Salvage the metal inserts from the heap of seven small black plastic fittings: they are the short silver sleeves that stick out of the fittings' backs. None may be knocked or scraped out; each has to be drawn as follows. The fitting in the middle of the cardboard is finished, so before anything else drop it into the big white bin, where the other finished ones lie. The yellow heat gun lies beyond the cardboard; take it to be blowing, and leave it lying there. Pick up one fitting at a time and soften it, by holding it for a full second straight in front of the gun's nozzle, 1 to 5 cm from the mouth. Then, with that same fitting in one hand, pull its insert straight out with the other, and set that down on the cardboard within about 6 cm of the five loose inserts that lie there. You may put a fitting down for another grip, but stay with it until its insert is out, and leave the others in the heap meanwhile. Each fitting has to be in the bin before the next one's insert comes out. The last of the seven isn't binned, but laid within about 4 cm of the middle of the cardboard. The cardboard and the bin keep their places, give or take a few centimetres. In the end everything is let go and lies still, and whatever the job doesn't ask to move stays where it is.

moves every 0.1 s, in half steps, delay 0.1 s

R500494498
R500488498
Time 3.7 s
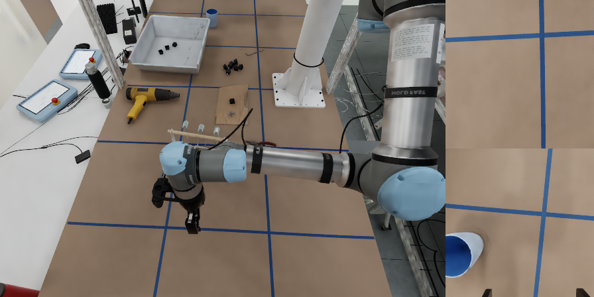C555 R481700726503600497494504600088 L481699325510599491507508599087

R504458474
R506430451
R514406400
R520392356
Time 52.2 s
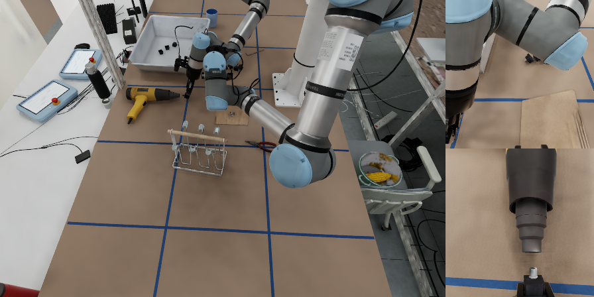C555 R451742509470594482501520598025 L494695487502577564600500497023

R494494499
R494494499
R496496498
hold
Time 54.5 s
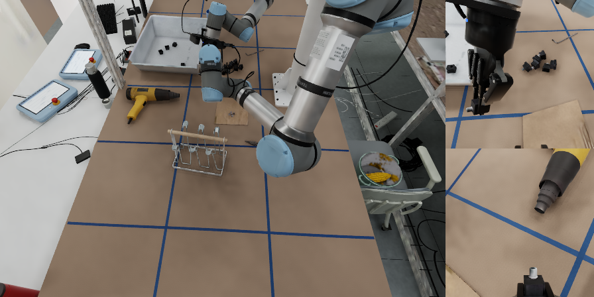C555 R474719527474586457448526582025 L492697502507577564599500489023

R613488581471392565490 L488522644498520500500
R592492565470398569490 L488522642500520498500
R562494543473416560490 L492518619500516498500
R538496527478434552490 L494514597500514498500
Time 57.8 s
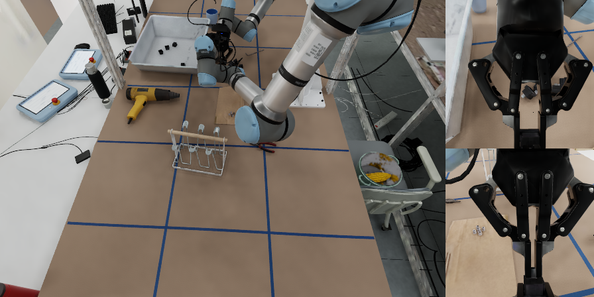C555 R492717540482564426403500524025 L491713537515577562597500477008

L500500502500500500493
L500498500500500500493
L500496498
L498492494
L497488492
L497482486
L494474480
L495464466498500502493
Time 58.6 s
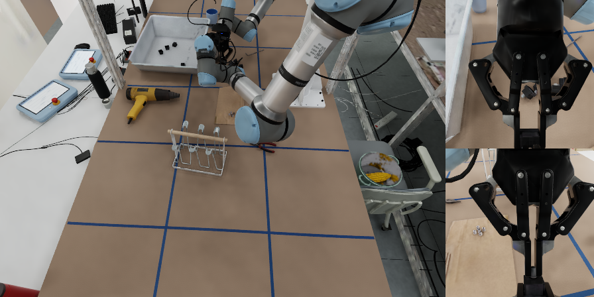C555 R492716540482564425403500524025 L491712537515577562597500477008

L496458454494500502493
R493496507502502498490 L508466427480496502493
R485492513505504494490 L522476408468492503493
R455482542516516481490 L540498378450488504493
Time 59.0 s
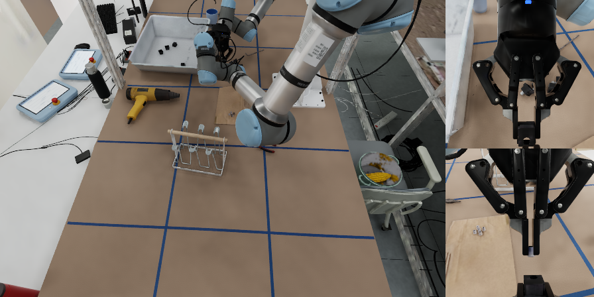C555 R492717540482564426403500524025 L491708532514579560597500477008

R424472571529526465490 L552518355438484505493
R388474604544542452490 L565554338428482508493
R360476630557554441490 L572584327422480509493
R344482650565566438490 L574610327423480511493
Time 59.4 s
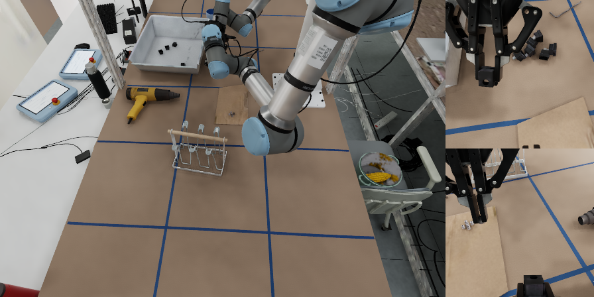C555 R484715547484574435406509533025 L496710517509591540599497484008

R333488661571574438490 L572626329425480512493
R329490667574580444490 L560634358437484511493
R328494671576584449490 L547638388451486508493
R335512664573580460490 L532628425466492507493
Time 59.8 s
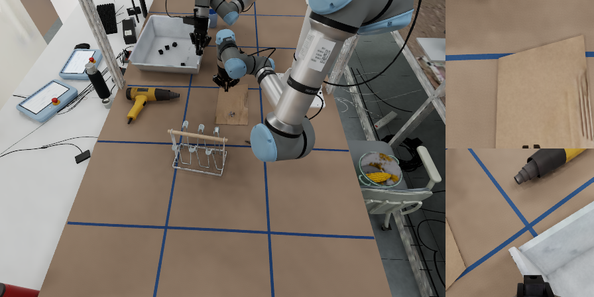C555 R464714565490593464423516562025 L505725498502599512600498493008

R345528658568574468490 L518620454480494504493
R376572625552556478490 L510598473488498501493
R406612596537540485490 L505576486
R441636563521526492490 L503556492
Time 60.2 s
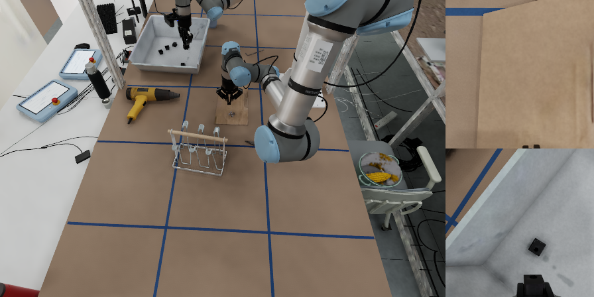C555 R445718583498600493448505585025 L507739491500600501600500496008

R465650539512514497490 L501542494
R484626519506508499490 L502530496
R493598509 L500520498
R498562504 L500512498
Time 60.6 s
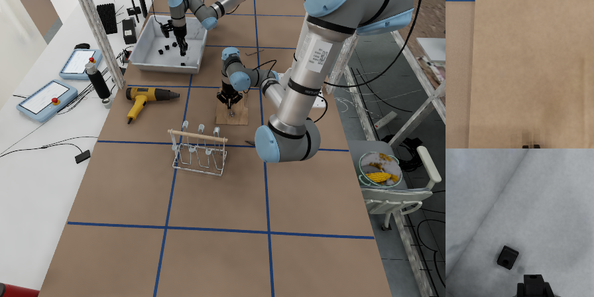C555 R440734589500600500455500589025 L508745490501600500600499496008

R498536502 L500506498
R500520500
R500510500
R500506498
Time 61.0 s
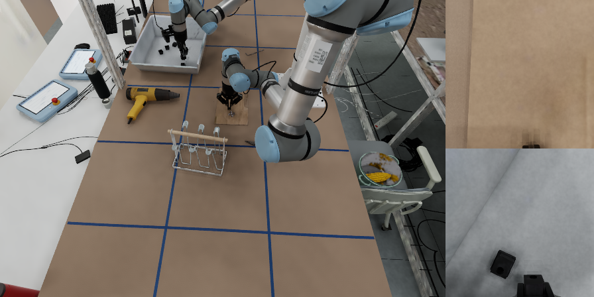C555 R439740590500600500456500590025 L508746490501600500600499496008

hold
hold
hold
hold
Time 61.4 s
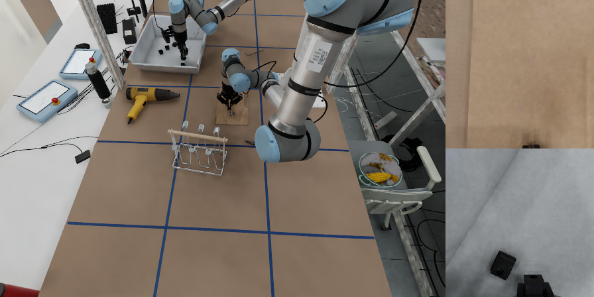C555 R439740589500600500456500590025 L508746490501600500600499496008

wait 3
R500498502500500500516 L500498502502500500514
R500498502500500500516 L500498502502500500509
R500490502500500500516 L500492502502500500509
R500482500500500500516 L500486502500500500509
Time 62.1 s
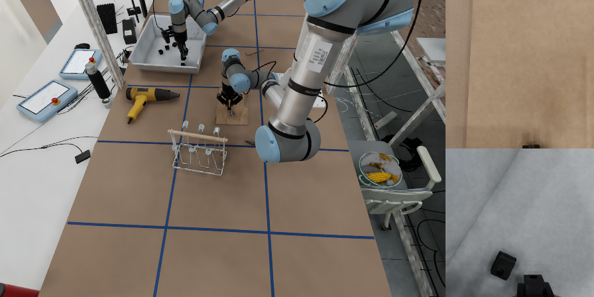C555 R439740589500600500456500590027 L508746490501600500600499496011

R502442502500500500511 L498466500
R504404504 L498450498
R530368499 L498436498
R560344493 L498426498
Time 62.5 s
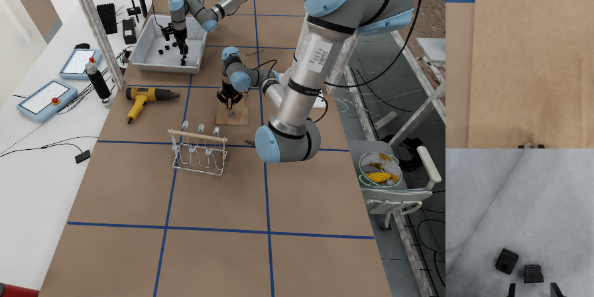C555 R440735589500600500455500590041 L508743490501600500600499496016

R611362481 L494408499506500501500
R652388473 L490392497512500501500
R688426466 L477376494530498499500
R711458460 L465364491546498498500
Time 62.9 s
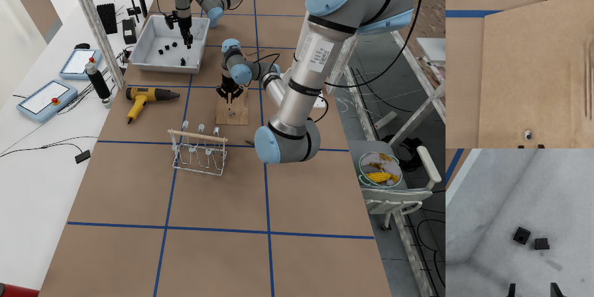C555 R451718586500600500455500590041 L508732490501600502600500496016

R723480457 L453356490564500499507
R729492457500502498500 L445350487576500498507
R721516457495512492500 L441350485582500497507
R713538458493522487500 L440348483584500497507
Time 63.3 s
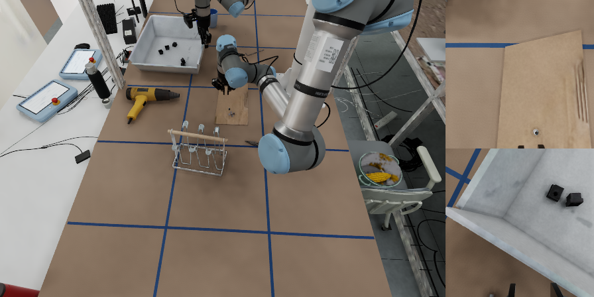C555 R477714581500600500456500590041 L502716490501597526600500497019

R672566467491526483500 L446370482576500498500
R634590475491528483500 L454392480566500498500
R589584482493520487500 L468426483548502500500
R553572491495514490500 L479454486532502499500
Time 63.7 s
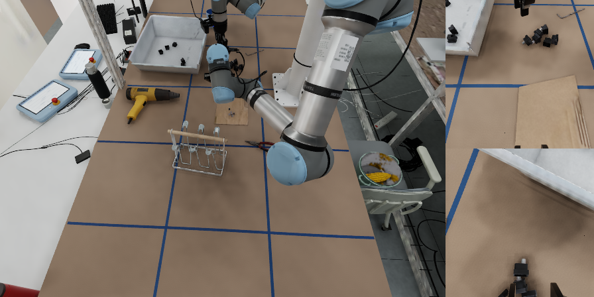C555 R497720577505600497463505593041 L496701489502585553600500497023

R528550498498508494500 L487474491518500500500
R514530501 L494488495508500499500
R506516501 L496494496
R504510502 L496498496
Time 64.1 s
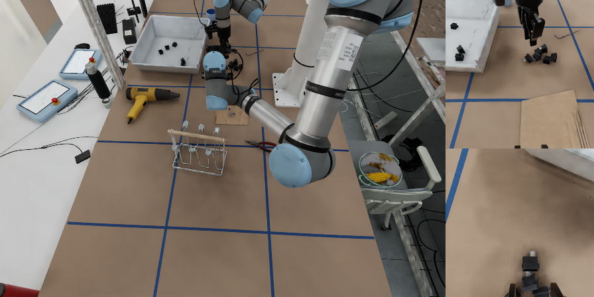C555 R503728575508599494469508595041 L494695487503577564600500496023

R502506502 L498500498
R502504502
hold
hold
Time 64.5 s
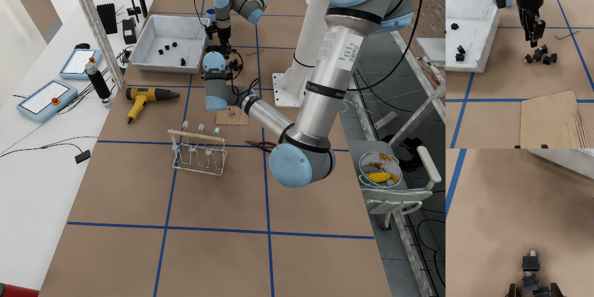C555 R504728575509599494469508595041 L494695487503577564600500496023

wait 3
R500506500
R500512500
R502534498
R504556498
R506574496
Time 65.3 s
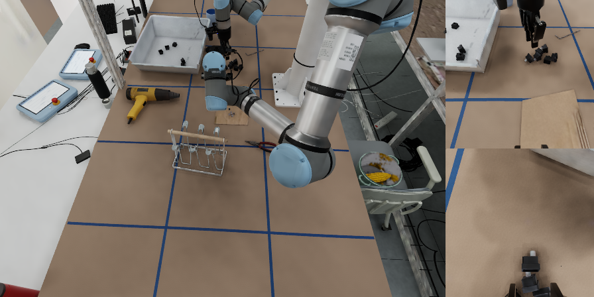C555 R504730575509599494469508595041 L493695487502577564600500497023

R506586496
R506580496
R506572496
R504558498
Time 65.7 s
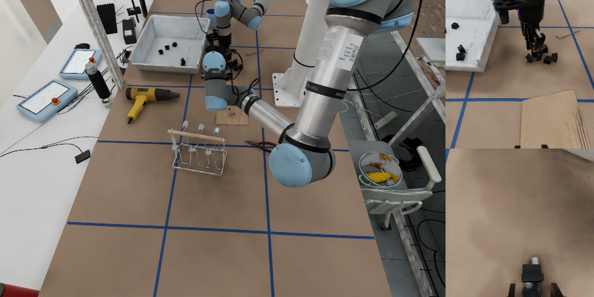C555 R505740575509599494469508595041 L493695487502577564600500497023

R504544498
R502530498
R500518498
R500510498500500502460
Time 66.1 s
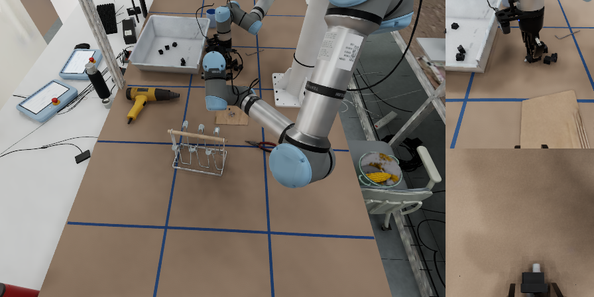C555 R505746575509599494469508595041 L494695487502577564600500496023

R500506498500500502460
R500502498500500502460
hold
R498500500500500500474
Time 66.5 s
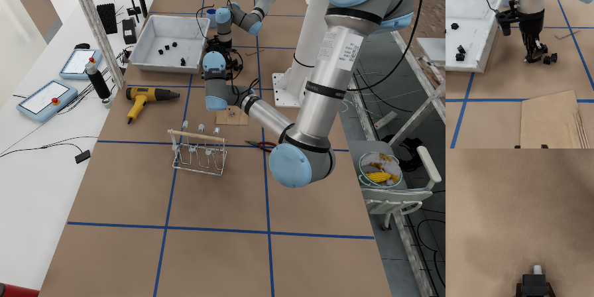C555 R505746575508599494469508595027 L494695487502577564600500496023

R500500500500500500474
R500500500500500500474
R500496500
R500492500
R500478502
R498466502
R498452502
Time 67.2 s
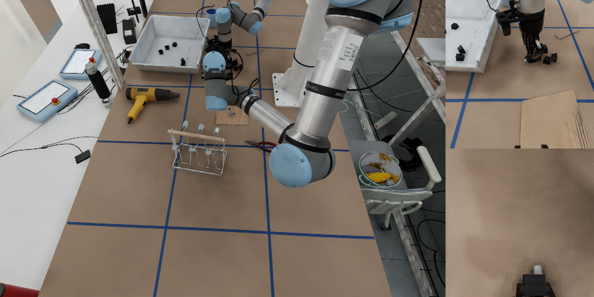C555 R505746574508600494469508595027 L494695487503577564600500496023

R496442502
R494426497
R489412491500502502490
R464418459497510510490
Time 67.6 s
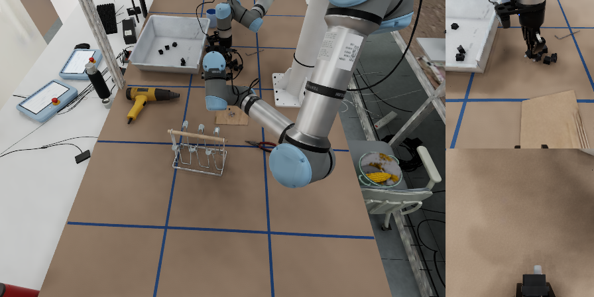C555 R505740574508600495469508595027 L494695487503577564600500496023

R442428427493518517490
R410448385490528527490
R385466353485536533490
R367480331481542540490
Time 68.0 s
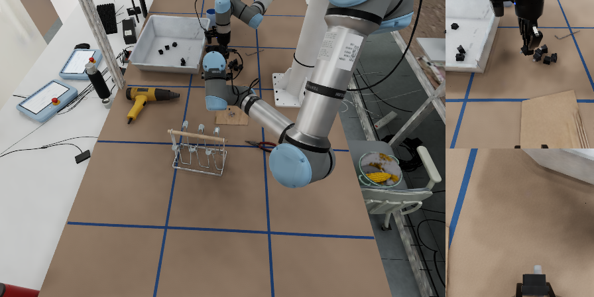C555 R501732569503600493473508596027 L494695487503577564600500496023

R362488317479544542490
R357494309477542540490
R355496308477540538490
R355512306480532528490
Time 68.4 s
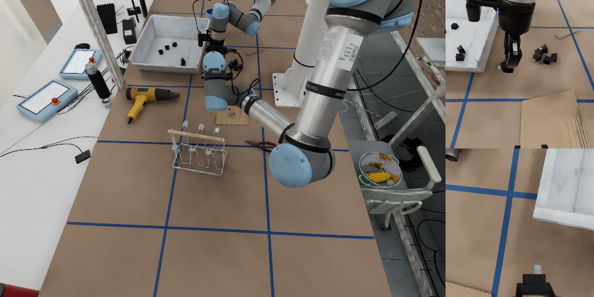C555 R483730546483598486490513599027 L494695487503577564600500496023

R355526306486524521490
R362546315489514513490
R369562326495508506490
R390564365496504504490
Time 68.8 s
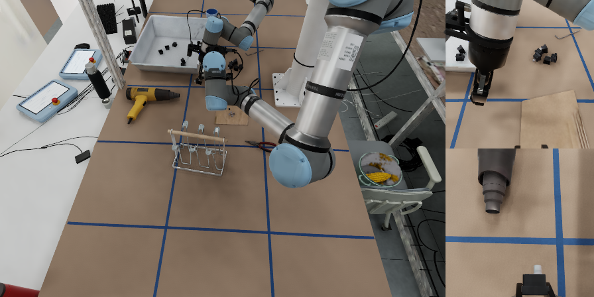C555 R465734523472594482500519598027 L494695487503577564600500496023

R405560402
R429542442
R447526468
R467514485
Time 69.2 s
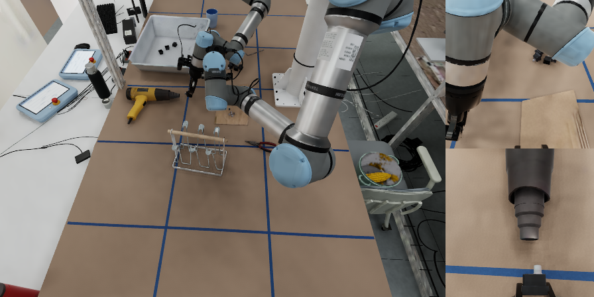C555 R454742509470594481501520598027 L494695487503577564600500496023

R479504494
R488500497
R492496499
R494496499
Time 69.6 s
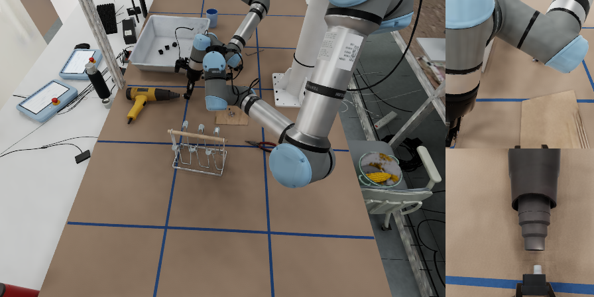C555 R451743508470594481501520598027 L494695487503577564600500496023

R494494499
R496494498
R496496500
hold
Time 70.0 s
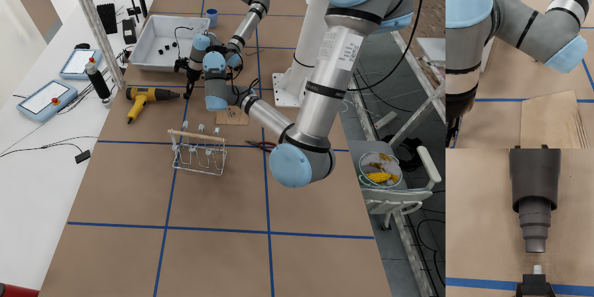C555 R451743508470594481501520598027 L494695487503577564600500496023

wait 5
R506494503
R511486509
R531450532498496500490 L498500502
R551420554498492500490 L499500506
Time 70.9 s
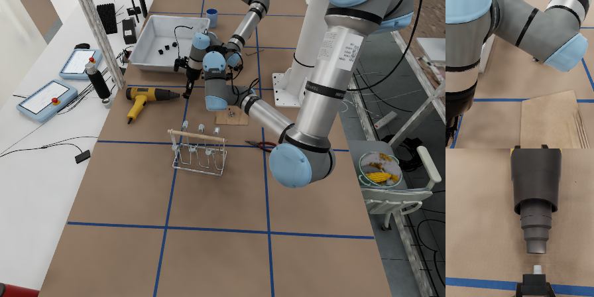C555 R451741508470593481501520598027 L494695487503577564600500496023

R575376580490472505490 L496496528504504500500
R593342599483454511490 L494494553508506499500
R608322611474430520490 L491490585512510499500
R617314621468414529490 L491486611514514497500
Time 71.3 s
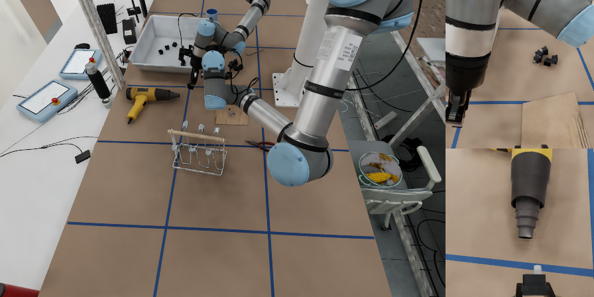C555 R459729516470592475491524597027 L493695490503576565600500496023

R621338622463404541490 L489484629516516497500
R625364624460400550490 L490482639518518496500
R625406624457402560490 L488482646518518496500
R625440624455404566490 L489482649518518496500
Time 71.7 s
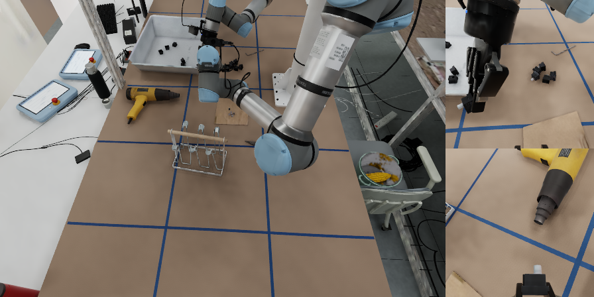C555 R472709530472582450452533581027 L491693504508572569599499490023

R616464617454410574490 L489482649520518498500
R607478607455414580490 L489482651520518498500
R583486583455426582490 L490482643518516498500
R563494561459436580490 L491482633518514498500
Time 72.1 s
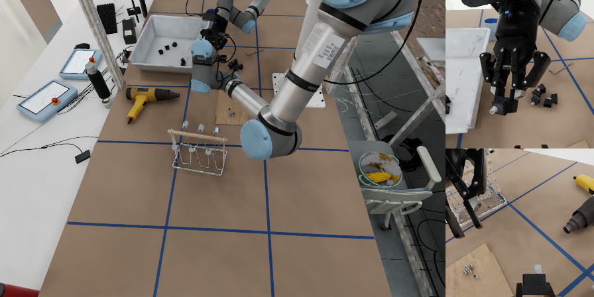C555 R485703543475562426417525550026 L489691522514566574598499482023

R541498539465452565490 L495486605514512499500
R524500524474468550490 L497490579510508499500
R515502513485480531490 L498494550506506499500
R509502507491490517490 L501496530
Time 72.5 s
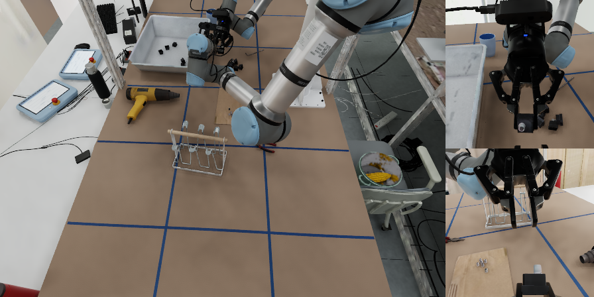C555 R491702549478543412404505527026 L488690535518561577597500477023

R504502502495494508490 L501498516
L503498508
L502498504
L504498504
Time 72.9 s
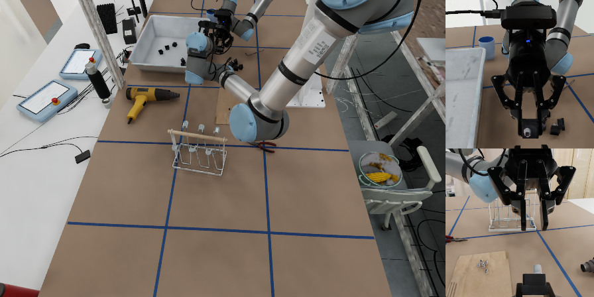C555 R492702549478539410403501524026 L488689537519561577597500477023

L504500502
L502500502
hold
hold
